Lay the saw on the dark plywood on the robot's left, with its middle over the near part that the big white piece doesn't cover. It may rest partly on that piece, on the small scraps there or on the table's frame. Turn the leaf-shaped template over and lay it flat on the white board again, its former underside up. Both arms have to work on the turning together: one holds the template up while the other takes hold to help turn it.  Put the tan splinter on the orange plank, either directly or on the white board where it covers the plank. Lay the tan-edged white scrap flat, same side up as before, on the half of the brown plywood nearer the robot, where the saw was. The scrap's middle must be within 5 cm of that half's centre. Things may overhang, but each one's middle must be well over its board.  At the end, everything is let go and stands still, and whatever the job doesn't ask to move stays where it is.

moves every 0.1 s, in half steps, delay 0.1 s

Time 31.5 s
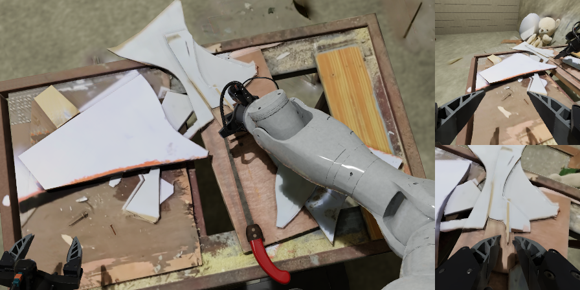C576 R514794344472588538580500560020e585706271 L426760271506559581600499493079e460694154

R502500502500500500487
hold
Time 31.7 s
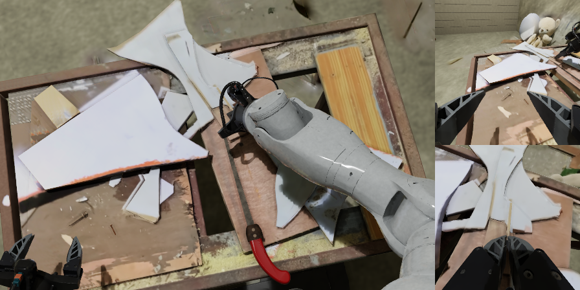C576 R514794344471588538580500560003e585706271 L426760271506559581600499493079e460694154

hold
hold
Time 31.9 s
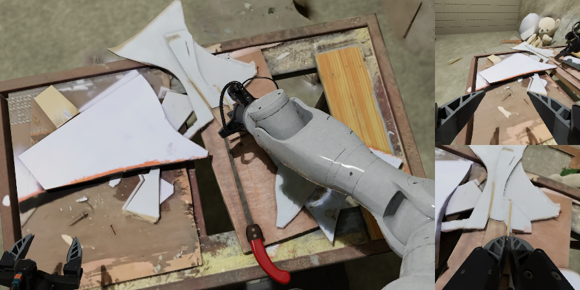C576 R514794345472588538580500560003e585706271 L426760271506559581600499493079e460694154

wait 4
R504474501 L520500500495514503479
R506446501 L541500500490530508479
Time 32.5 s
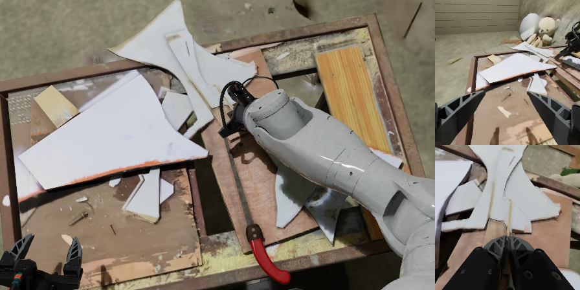C576 R514793344472588537580500560003e585706271 L426760271507559580600500491074e459693154

R545436511502506500498 L567500499485548513489
R584442516502512500498 L588502498482562517500
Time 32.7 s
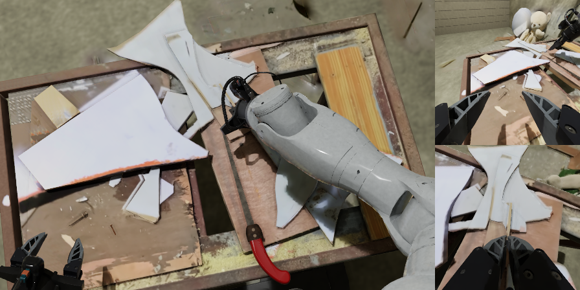C576 R516787345472588538581500559003e589704270 L431760270515563576597503478059e454692154

R622470523500514498498 L596502500480568519500
R628490522500514500498e571454489 L598502500480570519500
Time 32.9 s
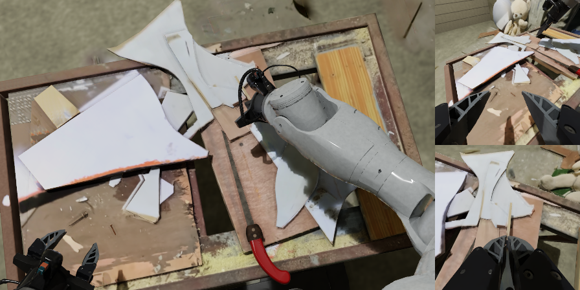C576 R526782347474588539583500555003e595701269 L440761270528570566589507456058e444690155

R636500522500516500498e567452490 L597500502482570519500
R638500524500516498498 L595504502480570519500
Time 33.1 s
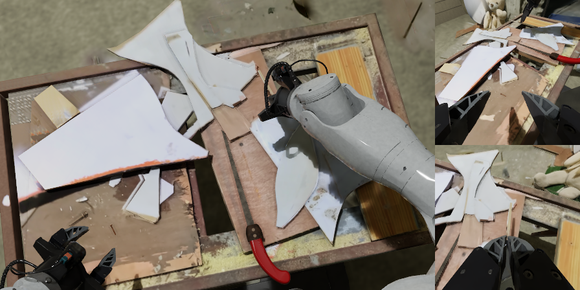C576 R539781350475588541586501551003e602697267 L450762270537577552575508434058e433690160

R636502524498516498498 L595506502480570519500
R636504522498516498498 L593508504482570519500
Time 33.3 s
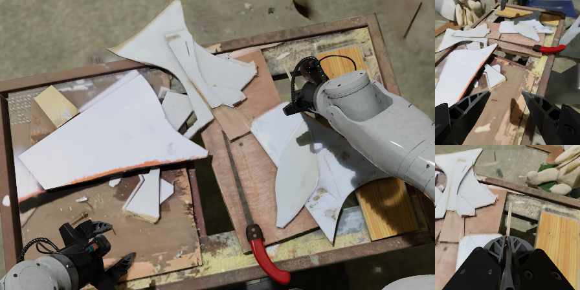C576 R553781352477588542589501546003e608693266 L459763269543583535555506417058e421691170

R630512523500518498498 L595510502486570518500
R625522520500518498498 L593514506490570520500
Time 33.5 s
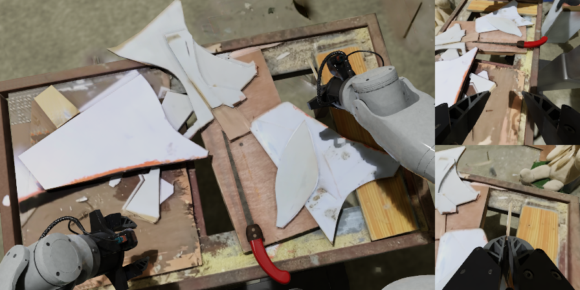C576 R566782355480588543591501541003e611690265 L469764269544588518532503405058e413694184

R589540513498510498498 L595518506500570522500
R560552507 L600518507510570520500
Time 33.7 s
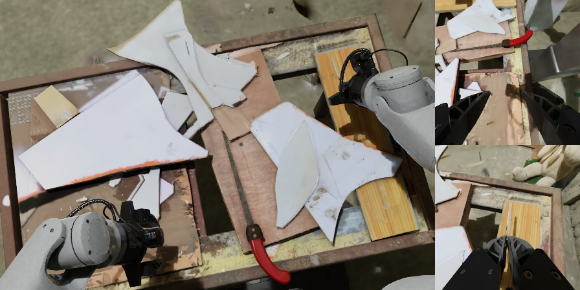C576 R577784357483588544593500536003e612689265 L478766269539592505507502400058e412699198

R524550503 L602522501511572518500
R510542500 L600526499511572518500e543532624
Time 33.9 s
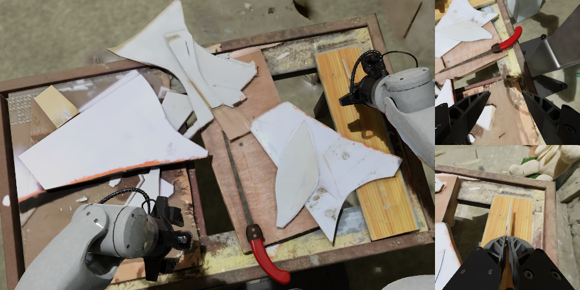C576 R583789358484588544594500535003e611690265 L488768269532595499482506402058e415704210

R502528500 L598530500512570521500e551520628
R500522498 L591534501514572523500
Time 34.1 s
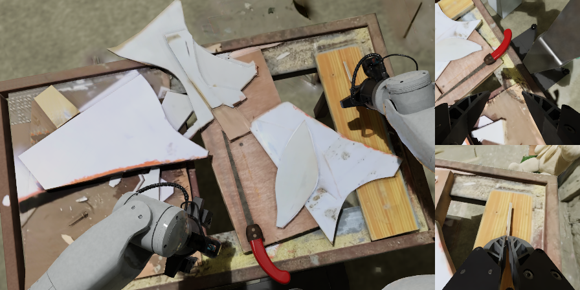C576 R584793358484588544594500535003e609691266 L498771269525597496457508410058e421708222

R500514500 L591534501512570523500
R498512500 L587536500510568522500
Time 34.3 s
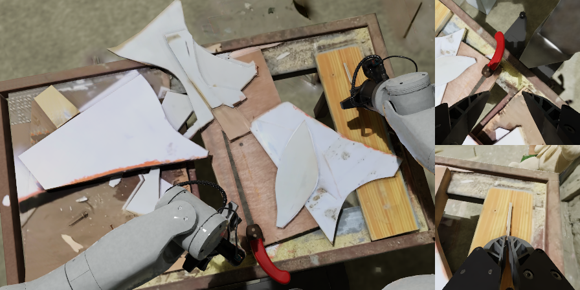C576 R584795358484588544594500535003e608692267 L508774269516599496435507424058e429710233

R498506500 L575532500509558518500e577488596
R496504497 L563528500509548516500e567476588
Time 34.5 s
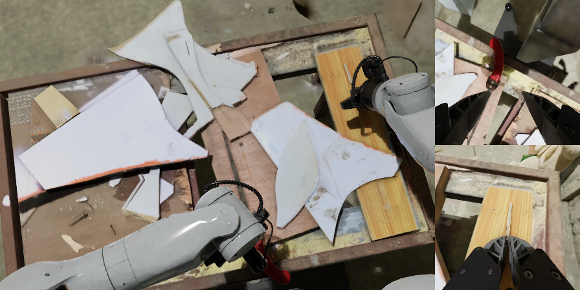C576 R584795358484588544594500535003e607692267 L517777269509600496419505442058e438711242

R496502499 L535522507510536514500
R496502499 L528516503504526509500
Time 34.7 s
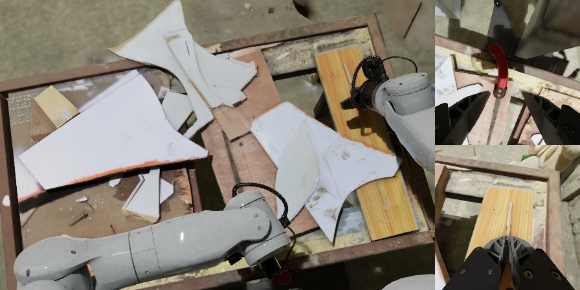C576 R584795358484588544594500535003e607693267 L523780269503600498411502455058e444709250

R496502497 L512510502503512505500
R496502499 L504504501e504488519
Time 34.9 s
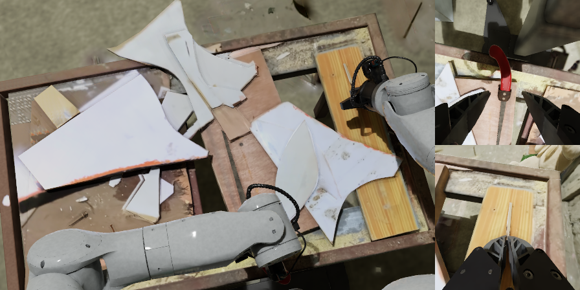C576 R584796358484588544594500535003e607693267 L525781269501600499407500462058e448708252

Le499488516
L497500506
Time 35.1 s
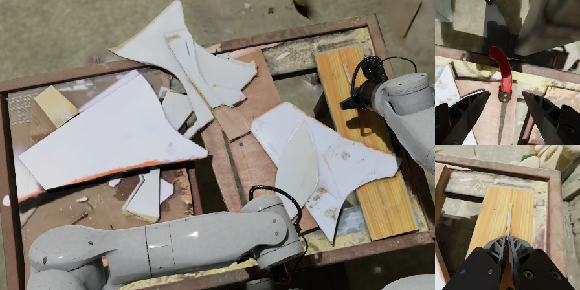C576 R584796358484588544594500535003e607693267 L525782269500600500407500463058e448708253

hold
hold
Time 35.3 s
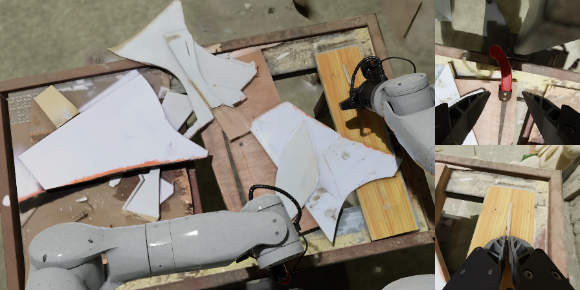C576 R584796358484588544594500535003e607693267 L525782269500600500407500463058e448707254

hold
L500524500
L502548502
L498554498
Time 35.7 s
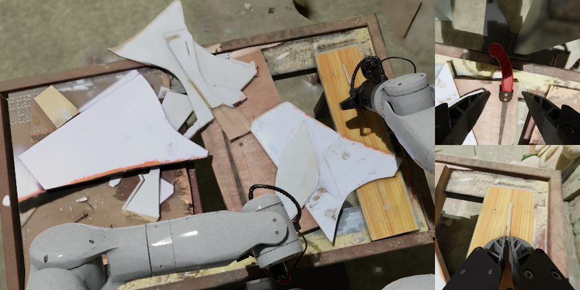C576 R584796358484588544594500535003e607693267 L526784270501600501407501463058e449708254

L498546498e510492514
L498532498e506486520
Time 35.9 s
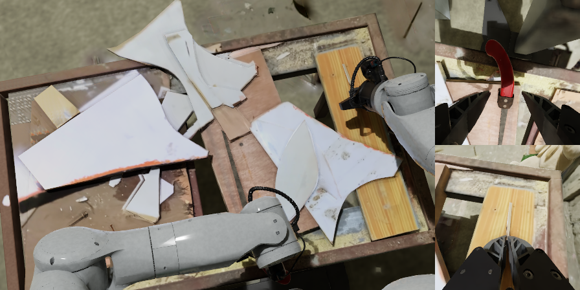C576 R584796358484588544594500535003e607693267 L526790269501600500407501463058e450708253

L495522505
L498516502
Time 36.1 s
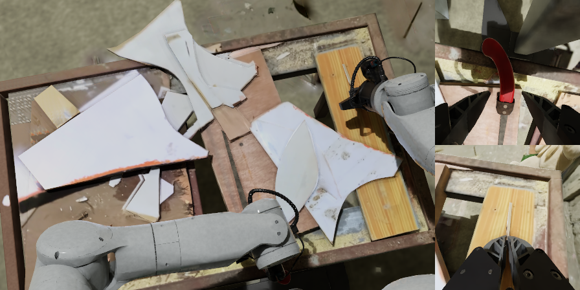C576 R584796358484588544594500535003e607693267 L525793270500600500407500463058e450707255

L500512500
L500506498e502492511
